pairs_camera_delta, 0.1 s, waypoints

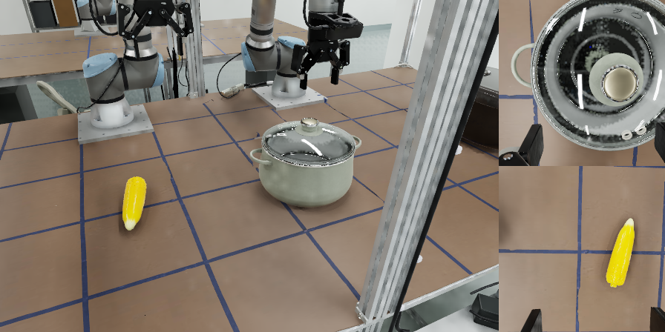R -191 -231 748, -2 88 48, -91 18 -37, 88. L 172 -196 873, 1 87 49, -91 21 -35, 88. Camera 566, 0 -85 -53

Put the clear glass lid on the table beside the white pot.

L: position x=-24 y=+62 z=-13 rotation rx=+2.2 ry=-0.3 rz=+0.5
